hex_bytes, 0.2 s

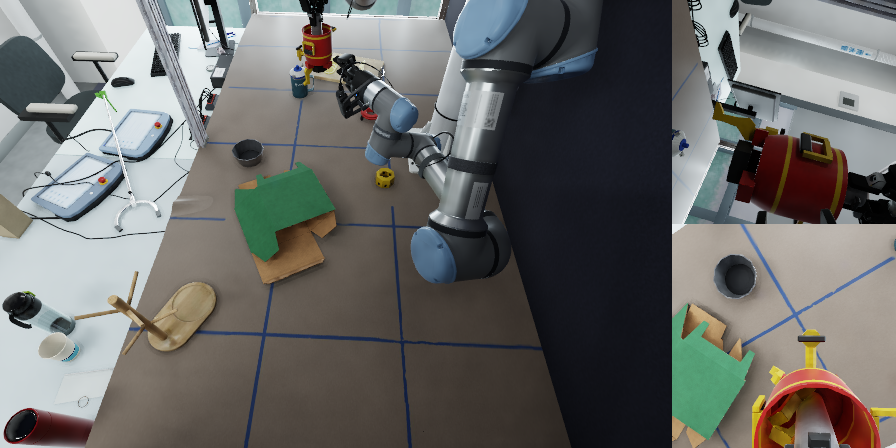R -55 494 1100, 3 99 -10, 53 7 84, 33. L 15 573 987, -54 4 84, -25 -96 -11, 40. Camera 1008, 1 82 57, 100 -1 0

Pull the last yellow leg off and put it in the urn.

8028007FB8017FD7E7FF289172182185A7FCC8D8AF
